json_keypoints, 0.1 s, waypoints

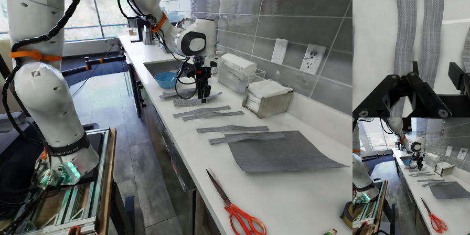R 556 188 77, -1 -2 -100, 0 100 -2, 48. Camera 275 -537 475, 16 82 -55, 97 -22 -4
{"arm": {"points": [556.7, 190.0, 196.6, 555.6, 153.5, 77.3, 555.8, 221.6, 75.9]}}

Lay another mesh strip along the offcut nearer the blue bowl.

{"arm": {"points": [557.9, 190.3, 196.8, 558.3, 155.9, 76.9, 558.3, 223.9, 76.7]}}
